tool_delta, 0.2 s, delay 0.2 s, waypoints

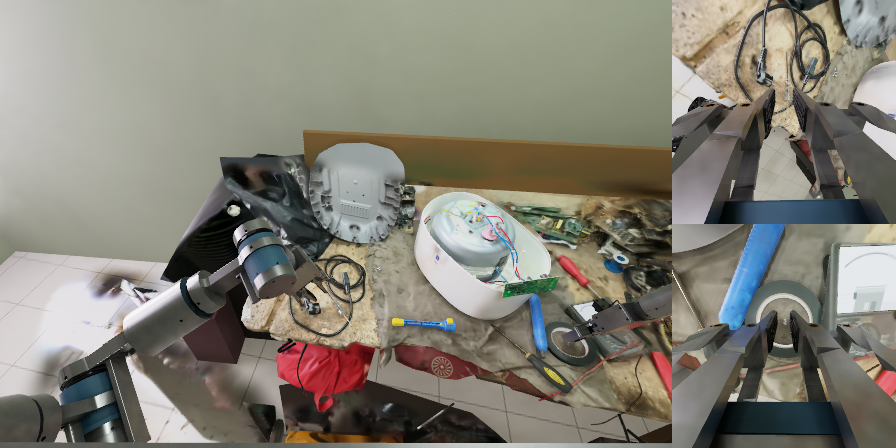R 610 770 400, -4 97 24, 99 0 16, 17. L -42 667 461, 23 91 35, 79 -38 48, 23. Base. Camera 808, 0 68 73, 100 0 0

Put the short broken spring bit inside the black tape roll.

R489498418500501500501 L500500500500500501502 B500500500
